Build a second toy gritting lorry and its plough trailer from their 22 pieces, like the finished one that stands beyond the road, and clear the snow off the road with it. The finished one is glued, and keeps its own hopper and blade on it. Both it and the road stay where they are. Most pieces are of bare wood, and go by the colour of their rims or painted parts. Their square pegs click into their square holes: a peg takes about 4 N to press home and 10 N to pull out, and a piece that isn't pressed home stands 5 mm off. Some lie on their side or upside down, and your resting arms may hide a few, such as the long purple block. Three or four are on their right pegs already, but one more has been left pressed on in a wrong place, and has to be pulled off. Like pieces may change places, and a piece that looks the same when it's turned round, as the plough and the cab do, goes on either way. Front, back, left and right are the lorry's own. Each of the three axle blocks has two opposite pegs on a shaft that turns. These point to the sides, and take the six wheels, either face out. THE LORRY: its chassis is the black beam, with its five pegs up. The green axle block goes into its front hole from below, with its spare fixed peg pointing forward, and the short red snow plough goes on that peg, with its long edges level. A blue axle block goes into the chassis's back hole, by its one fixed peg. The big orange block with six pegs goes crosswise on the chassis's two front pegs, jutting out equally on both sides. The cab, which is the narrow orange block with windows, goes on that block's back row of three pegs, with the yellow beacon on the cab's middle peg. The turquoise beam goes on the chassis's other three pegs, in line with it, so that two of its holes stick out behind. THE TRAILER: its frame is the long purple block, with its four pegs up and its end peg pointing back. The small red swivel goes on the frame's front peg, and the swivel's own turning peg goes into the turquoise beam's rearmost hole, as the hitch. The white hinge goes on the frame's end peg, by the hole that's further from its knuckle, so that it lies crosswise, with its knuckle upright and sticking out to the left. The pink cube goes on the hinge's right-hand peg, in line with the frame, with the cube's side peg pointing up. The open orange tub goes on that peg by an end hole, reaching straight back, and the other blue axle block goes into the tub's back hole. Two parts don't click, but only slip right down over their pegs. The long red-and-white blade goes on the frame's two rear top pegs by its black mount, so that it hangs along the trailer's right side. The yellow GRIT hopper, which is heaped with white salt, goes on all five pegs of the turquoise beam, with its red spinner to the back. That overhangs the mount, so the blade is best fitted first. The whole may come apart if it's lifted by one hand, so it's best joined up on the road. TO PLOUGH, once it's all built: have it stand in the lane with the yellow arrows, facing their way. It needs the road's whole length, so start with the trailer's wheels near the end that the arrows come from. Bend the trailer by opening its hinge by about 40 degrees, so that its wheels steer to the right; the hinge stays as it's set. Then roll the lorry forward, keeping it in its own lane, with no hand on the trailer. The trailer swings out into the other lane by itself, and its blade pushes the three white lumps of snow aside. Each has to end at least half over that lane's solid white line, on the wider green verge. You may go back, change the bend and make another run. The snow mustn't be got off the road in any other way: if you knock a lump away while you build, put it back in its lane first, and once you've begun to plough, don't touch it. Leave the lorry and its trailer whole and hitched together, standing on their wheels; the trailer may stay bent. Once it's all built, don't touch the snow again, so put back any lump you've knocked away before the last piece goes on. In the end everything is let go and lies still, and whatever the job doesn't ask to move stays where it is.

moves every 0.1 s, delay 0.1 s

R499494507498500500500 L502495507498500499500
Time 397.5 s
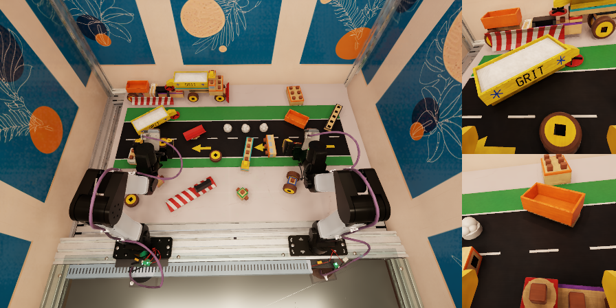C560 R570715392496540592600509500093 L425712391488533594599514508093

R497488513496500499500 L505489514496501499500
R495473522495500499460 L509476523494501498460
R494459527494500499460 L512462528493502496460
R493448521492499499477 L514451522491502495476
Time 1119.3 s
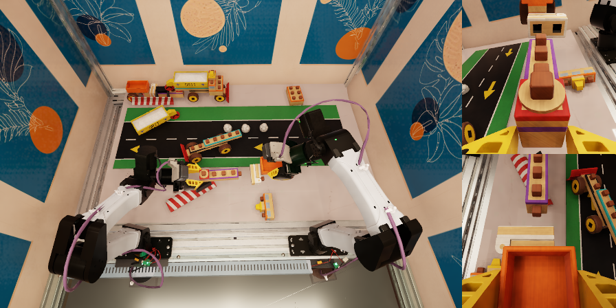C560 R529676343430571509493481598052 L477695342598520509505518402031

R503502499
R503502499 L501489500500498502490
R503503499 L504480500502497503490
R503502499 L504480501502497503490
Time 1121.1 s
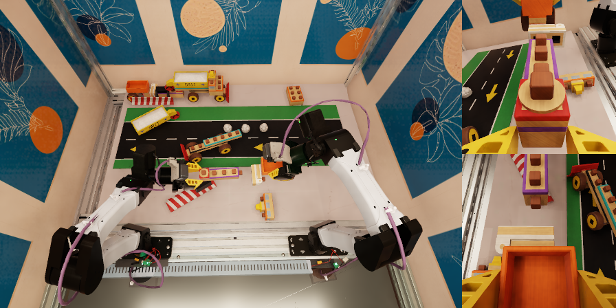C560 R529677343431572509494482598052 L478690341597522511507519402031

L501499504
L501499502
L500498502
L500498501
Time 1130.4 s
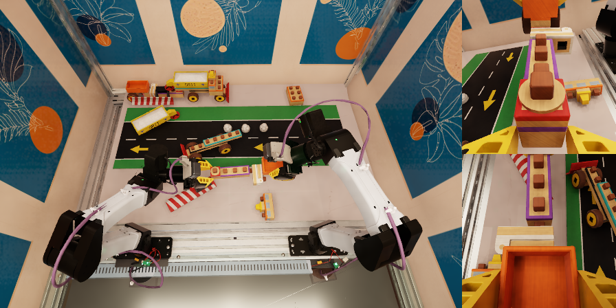C560 R530677343431572509495482598052 L486691342597521510506519402031

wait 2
R498499500 L503499500
R497498499501499501490 L507498500499501500490
R494496499501497503490 L508497499500501499490
R491493498501496505490 L507496499501502499490
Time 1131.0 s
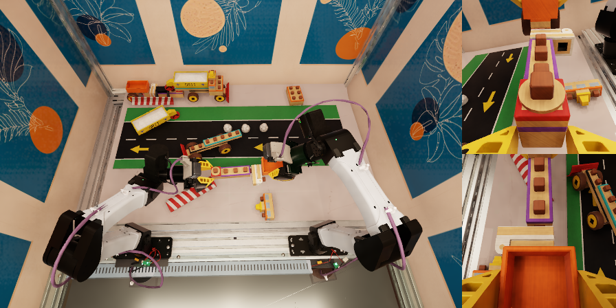C560 R530677343431572509494483598052 L487691342597521510506518402031

R488491497501495507490 L506495499502502498490
R486488496501494509490 L506493498503503498490
R484486496501493511490 L507493498503503498490
R482485495501493512490 L507492497503504498490
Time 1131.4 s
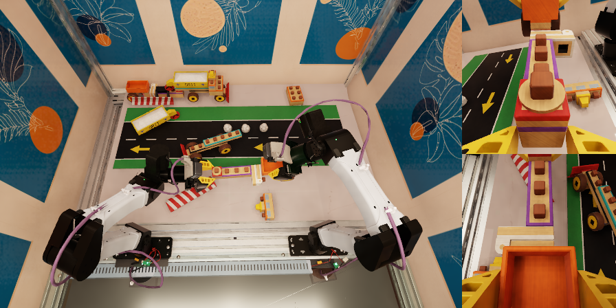C560 R529676342431572509494483598052 L488690342597521510506518402031

R482485495501493512490 L507489497503504500490
R482485495501493512490 L507485496503503502490
R482485495502493512490 L507489493503501499490
R482485495501492512490 L507494490504499495490
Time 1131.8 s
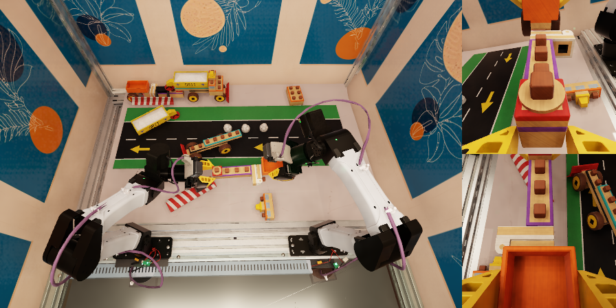C560 R530676343431572509495482598052 L488690342597522510506517402031

R481485495501492512490 L506499495504502493490
R481486495501492512490 L505502500504505492490
R481486496501492512490 L505496504504508497490
R480485495500492513490 L503490504505509500490
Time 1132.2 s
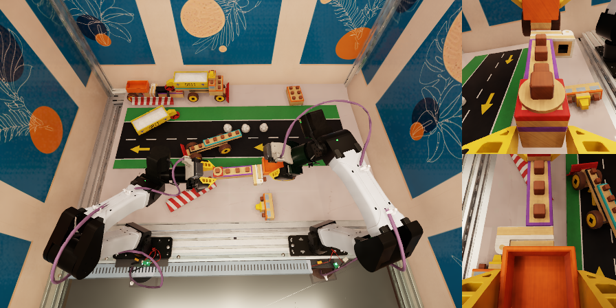C560 R530676342432572510494482598052 L489691343598519509506517402031

R483488496500494510490 L502490500503505501490
R486491497500495508490 L501493497502502501490
R489495496499495506490 L501497494502500500490
R491496497499496505490 L501498493501499500490
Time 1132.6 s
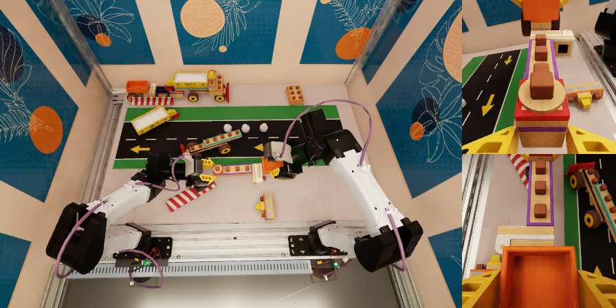C560 R530676343431572511495481598052 L488690344598520508504518402031

R494498497499497503490 L500499494
R496500498499498502490 L499501495500499500490
R498503498499499500490 L499503495
R499504499 L499503496
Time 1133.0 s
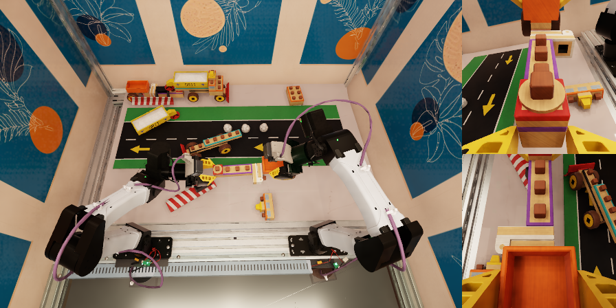C560 R530676343431572511495481598052 L488690343597520509505518402031

R499503499 L499503496
R499503499 L499503496
R499503498 L499503496
R499503498 L499503495
R499503499 L499503496
R499504499 L499503497
R499504499 L499503497
R499504499 L499503497
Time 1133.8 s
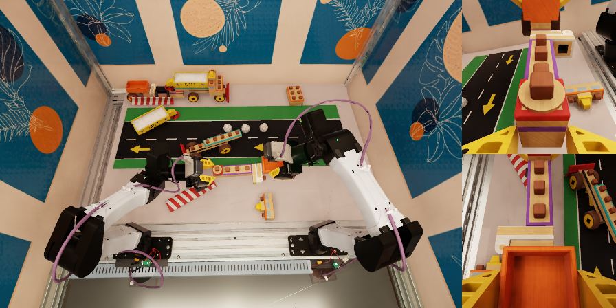C560 R530676343431572511495481598052 L488690343597520509506518402031

R499504499 L499503497
R499504499 L499503497
R499504499 L499503497
R499504499 L499503497
R500504499 L499503498
R500504499 L500502498
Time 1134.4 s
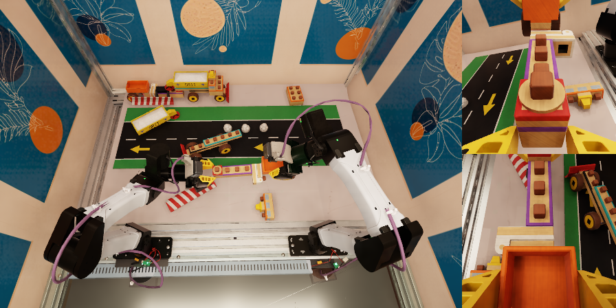C560 R530676343431572510495481598052 L488690343597520510506519402031

R500503500 L500502499
R500503500 L500502499
R500503500
R500503500
R500503500
R500502500
R500502500
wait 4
L500501499499500501535
L500501500499500501535
L500500500499500501529
hold
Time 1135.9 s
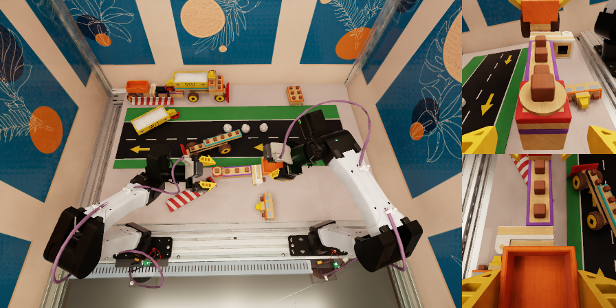C560 R530677342431572509494482598052 L488690342598520509505518402064

hold
hold
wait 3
L494499500
L490497501
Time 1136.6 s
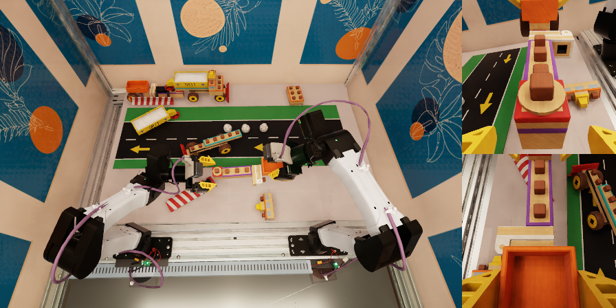C560 R530677342431572509494482598052 L488691342597521509505517402064

L486495500
L482495500
L479495499
L478494497
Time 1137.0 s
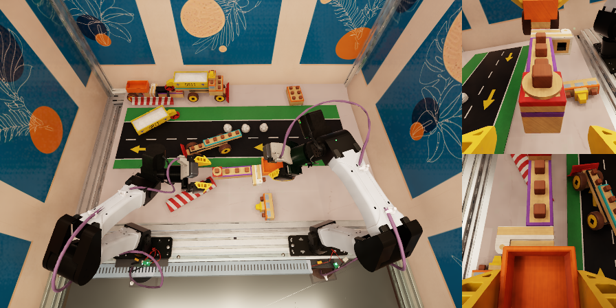C560 R530677342431572509494482598052 L483690342597521510506518402064

L480492497
L482491495
R502500509499501498490 L488486495
R504500518 L492483495
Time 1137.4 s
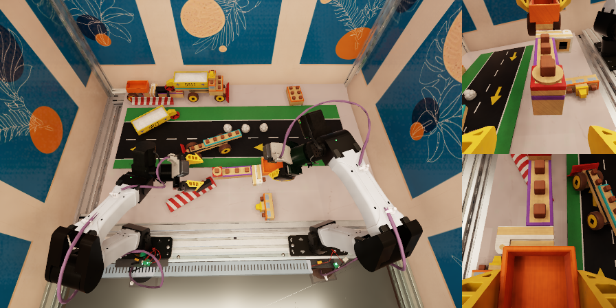C560 R529677343431572509494482598052 L477686342597521511507520402064

R508502529497501496490 L496482495
R514503535496501495490 L496484496
R519505535493501494490 L496491497497500499500
R523508531491501494490 L497496499497500499500
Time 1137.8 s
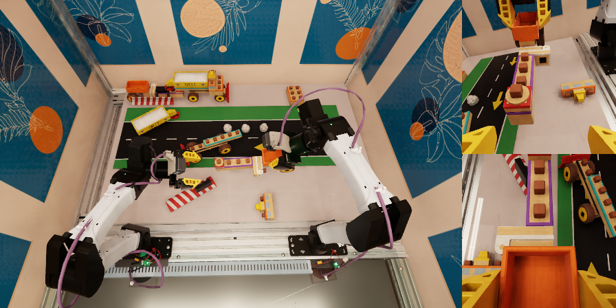C560 R532678356434575508496486599052 L477680341597521509505521402064

R520507519491500495490 L498499499
R524509514488500494490 L498500500497500500500
R527510512485500492490 L498500500497500500500
R526510508486501493490 L498500501
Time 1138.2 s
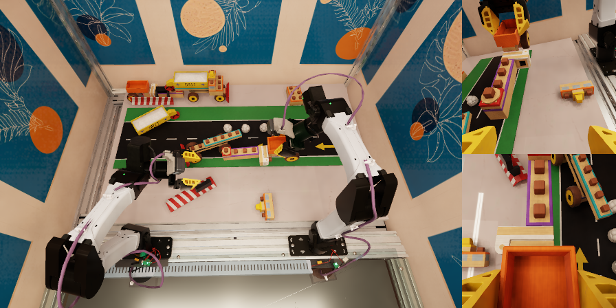C560 R538681367437578504497493600052 L476681341597521509505520402064

R528513510488501492490 L498499502
R529513509488501492490 L498498502
R524510508490500493490 L498498502
R525513511492500495490 L498498502
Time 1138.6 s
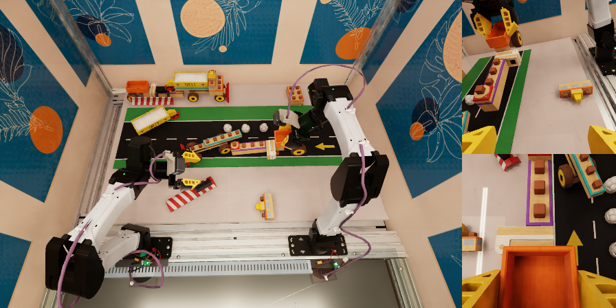C560 R545684376440580501500499600052 L476681340597521509505519402064

R525516511493499496490 L498499502
R522514509494499497490 L498499502
R523518512494499499490 L499499502
R523521512494498501490
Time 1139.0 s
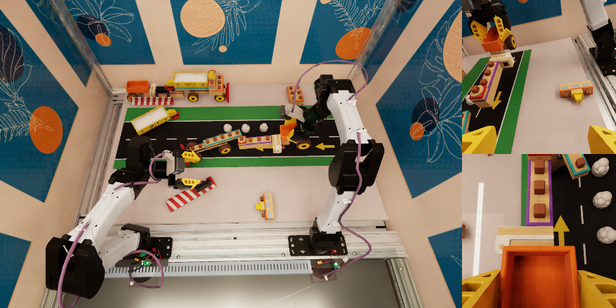C560 R551689383441581501500499600052 L476680341597521509505519402064

R520518510494498501490
R520521509494498505490
R518522508494498509490
R514518505494498509490
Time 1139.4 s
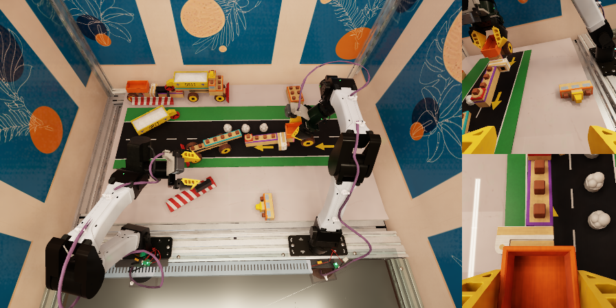C560 R559697391440580500499499600052 L476680341597521509505520402064

R512519504495498510490
R508515503497498510490 L499502501
R505512502498499511490
R504512501498499509490
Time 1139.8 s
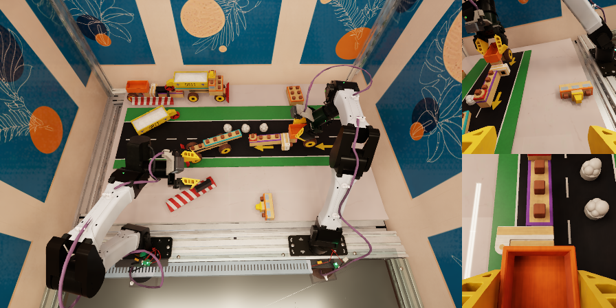C560 R563704395435576499498500600052 L476680341597521509505518402064

R502512499498500507490
R499511496497500506490
R498511493496500505490
R498510490494500505490
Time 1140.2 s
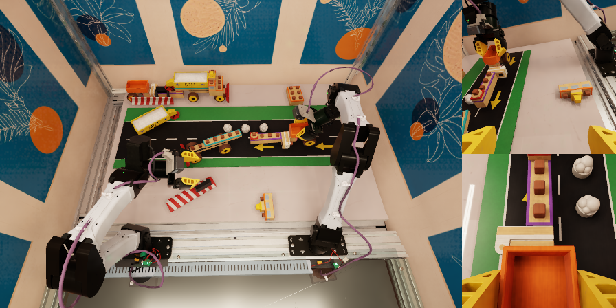C560 R564707397433574502498495600052 L476680341597521509505518402064

R498511489493500505490
R498512489492501505490
R498514488491501504490
R498513487491501504490
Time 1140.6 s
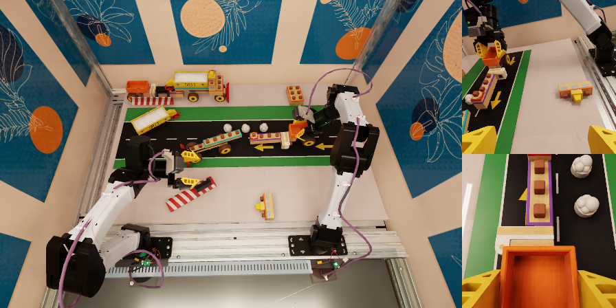C560 R564709398432574503497494600052 L476680341597521509505518402064

R498511487491501504490
R498510487491501504490
R498508487491501504490
R498508486491501504490
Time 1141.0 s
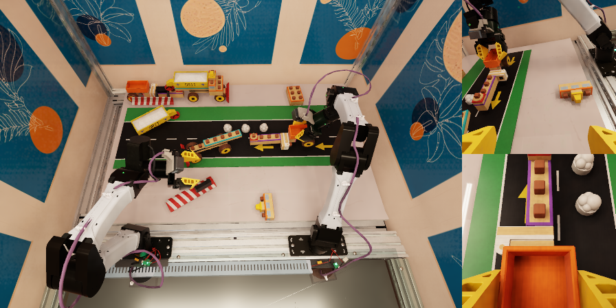C560 R564710398432574503497493600052 L476680341597521509505518402064

R498507486491501504490
R498507486491501504490
R498506486491501504490
R498506486491501504490
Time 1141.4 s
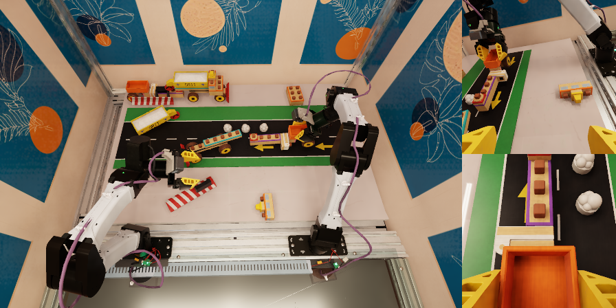C560 R564710398432574503497493600052 L476680341597521509505518402064

R498506486491501504490
R498506486491501504490
R498506486491501504490
R498505487492501504490
R499502489493501503490
R498499491495500502490
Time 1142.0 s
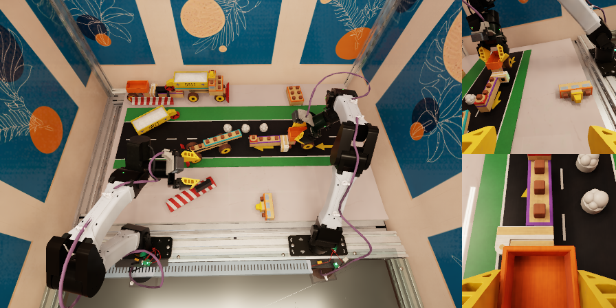C560 R564712397431572501498497600052 L476680341597521509505518402064

R498498493496500502490
R498498493496500501490
R498498493496500501490
R498498493496500501490
R498498493496500501490
R498498493496500501490
R498498493496500501490
R499498494497500501490
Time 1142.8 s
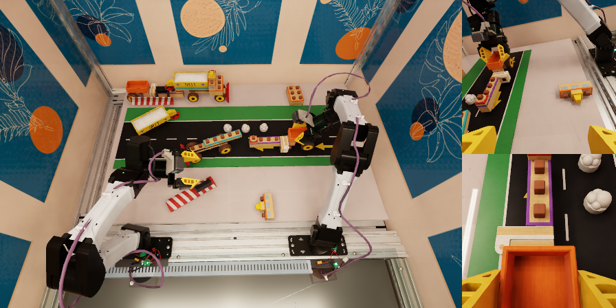C560 R564712396430572500498499600052 L476680341597521509505518402064

R499498496
R499499497
hold
hold
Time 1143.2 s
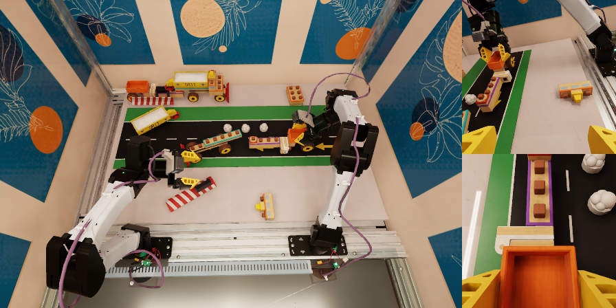C560 R564712395430571498498501600052 L476680341597521509505518402064

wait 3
R500498500
R500498500
R501501500
R502504500502501499490
R503506501
R503506503503501498490
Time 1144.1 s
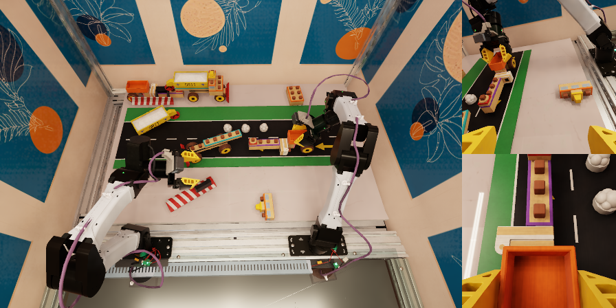C560 R563714393429570496498504600052 L476680341597521509505518402064

R504503508506501498490
R504503509506501498490
R504502508505501498490
R504503508505500497490
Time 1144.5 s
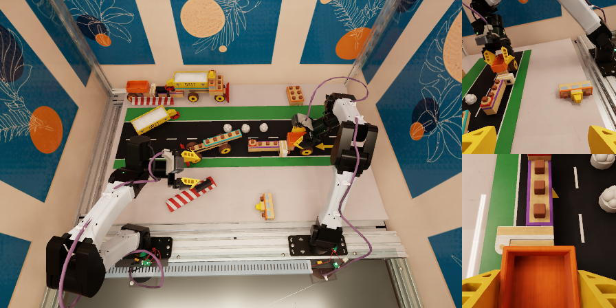C560 R563715393428570496499504600052 L476680341597521509505518402064

R505503508505500497490
R505503508505500497490
R505503508505500497490
R505503508505500497490
R505503508505500496490
R505503508505500497490
R504503508505500497490
R504503507505500497490
R504503507505500497490
R504503507505500497490
R505503507505500496490
R505503507505500496490
R504503507505500496490
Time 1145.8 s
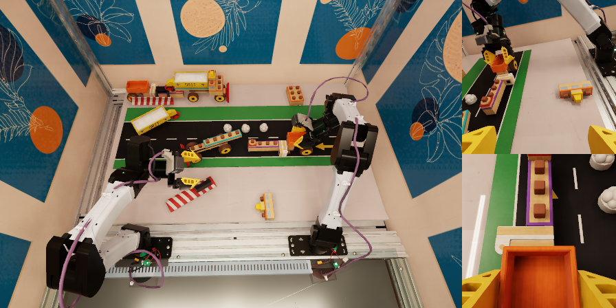C560 R563715393428570497499503600052 L476680341597521509505518402064

R505503507504500496490
R505503507504500497535 L501501509498497502500
R505502507504500496535 L501501518497495504500
R510497507504500497529 L502503532494492508500
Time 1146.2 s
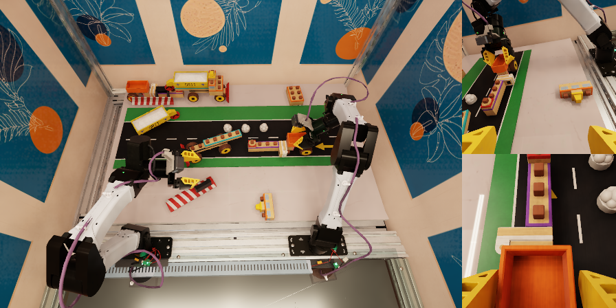C560 R564715394429570499499500600085 L476680343597521509505517402064

R514490502501500497500 L501507542492489511500
R514489501 L501510535493490511500
R514485500 L499516534492490512500
R513486496498498498500 L498519536491489514500
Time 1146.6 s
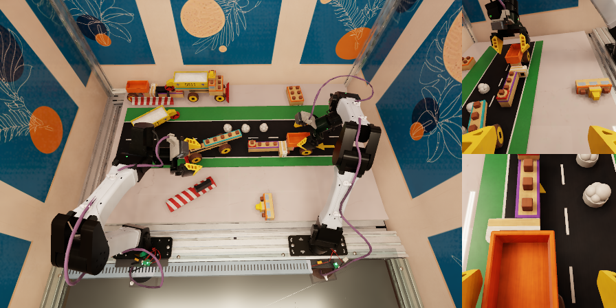C560 R567713396429570503501496600085 L477680354594529515512512401064

R512487493496498498500 L499520540491489515500
R508490492495498498500 L498524540491489516500
R503493491494498498500 L498527538491490517500
R498495491494498498500 L497528537491490517500
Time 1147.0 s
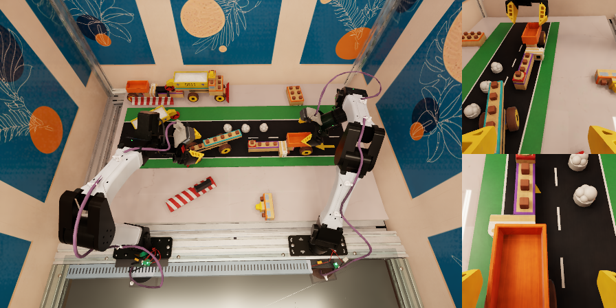C560 R570708397429570505500494600085 L477684368588542521520505402064

R493496491494498496500 L496531536492491518500
R488495492495498493500 L495533534492491519500
R486493493496498492500 L495533531492492518500
R474490492497498487480 L496536530492493518500
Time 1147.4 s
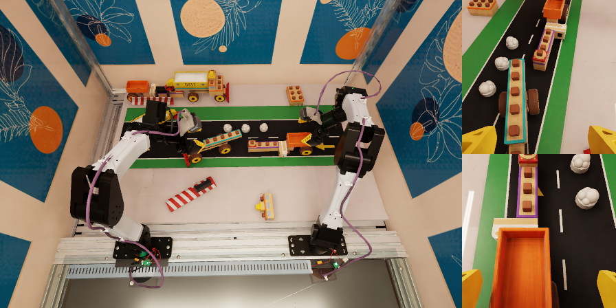C560 R568708396429571502499496600086 L476691381580556524528501404064

R467487492499498483480 L495539529492493519500
R475487493501499485489 L497531519494495515500
R474492495501501484500 L501528511496497512500
R474502497500503482500 L505524506497498509500
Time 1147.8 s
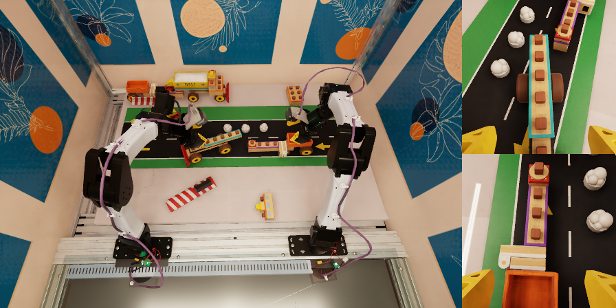C560 R556705394436577498494497600066 L475700389571566524533499406064

R478507498499504482500 L507521506498499507500
R476509499500504483500 L508520506499499506500
R481509500501505485500 L507516506500498505500
R487508502501505486500 L508512506501498504500
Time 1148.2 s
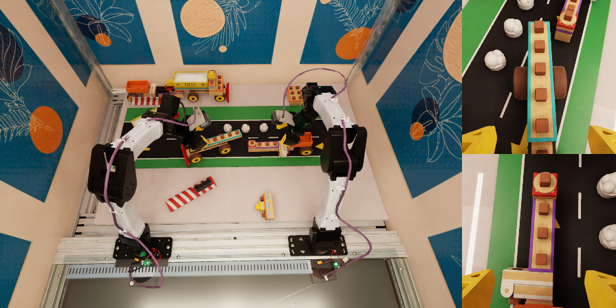C560 R546710392445583495494503600066 L477705389568570521532498405064

R491508504503505488500 L507509507501498503500
R494507505503504490500 L506507507502498502500
R497508504503503492500 L504507507502498502500
R498504505504503493500 L504506507502498502500
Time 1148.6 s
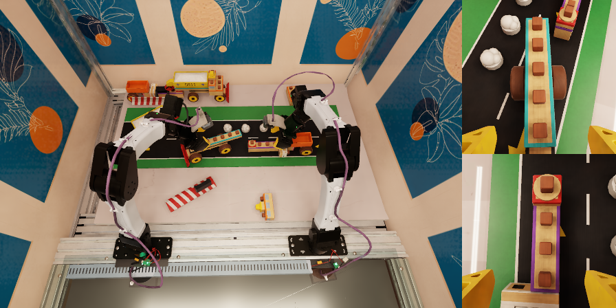C560 R542714391449586495497504600066 L478706389568570521532498405064

R499502504504502494500 L504506506501498502500
R499502503503502494500 L504506506501498502500
R499502504504501494500 L504506506501498502500
R499503504504501494500 L504506506502498502500
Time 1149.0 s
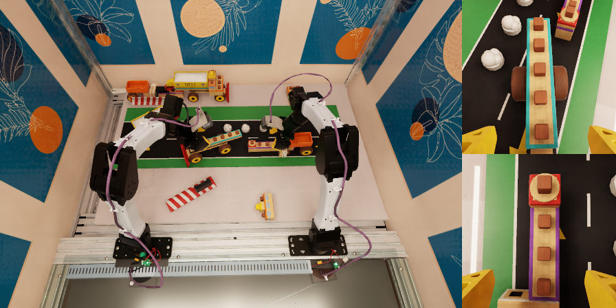C560 R541716392449586495498504600066 L478706389568571521532498405064

R499502503503501494500 L505505506502498502500
R500501503503501494500 L504505506502498502500
R500500504503501494500 L504506505
R501501503503501494500 L504506505
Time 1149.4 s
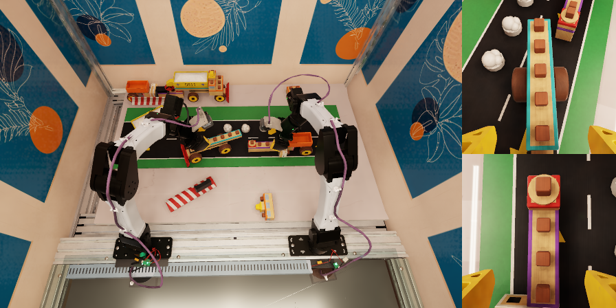C560 R540717392450586496498504600066 L478706390568570522532498405064

R502501503503501494500 L504506505
R502500502503501494500 L503506504
R502499502503501494500 L503506504
R502498502503501494500 L503506504
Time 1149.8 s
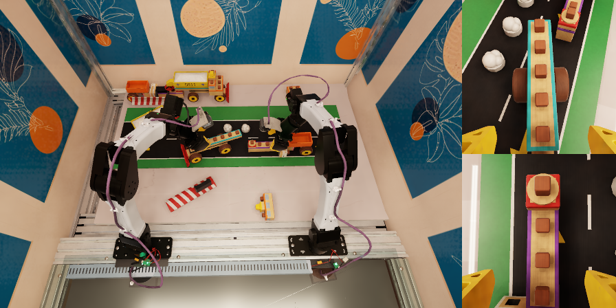C560 R540718392450586496498503600066 L478706390568570522532498405064

R502497503503500494500 L503506504
R502497503503500495500 L503506504
R502496503503500495500 L503506504
R502497503503500495500 L501506502
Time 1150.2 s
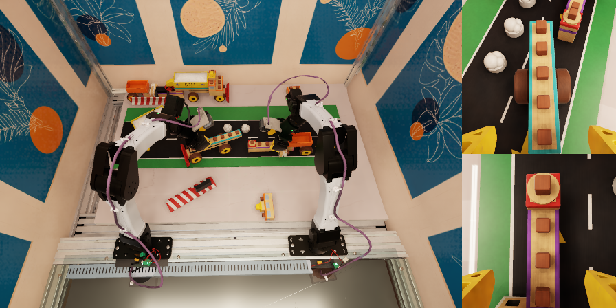C560 R540718392450586496498504600066 L479706391567571523533500406064

R502497503503500495500 L500504501
R502497503503500495500 L499503500
R502497503503500495500 L499503500
R502496503503500495500 L500503499
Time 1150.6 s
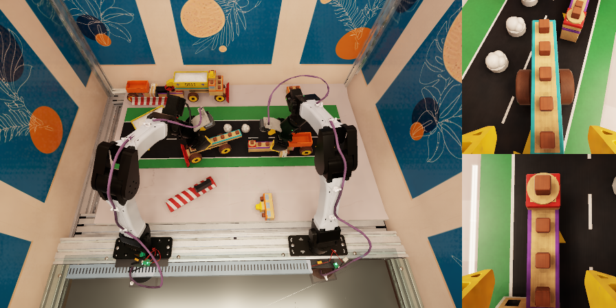C560 R540718392450587496498503600066 L479707391566571524534500406064

R502496503503500495500 L500503499
R501495503503501496500 L500503499
R501495503502501497500 L500503499
R501494503502501498500 L500503499
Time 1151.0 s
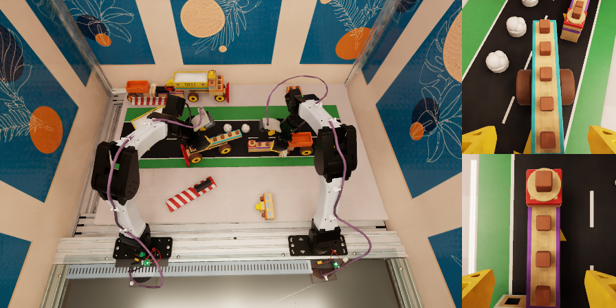C560 R541719391453588496498503600066 L479707391566571524534500406064

R501494503502501498500 L500503499
R501494503502501498500 L499503499
R501494503502501498500 L499503499
R501494503502501498500 L499502499
R501494503 L499502499
R500494503 L499502499
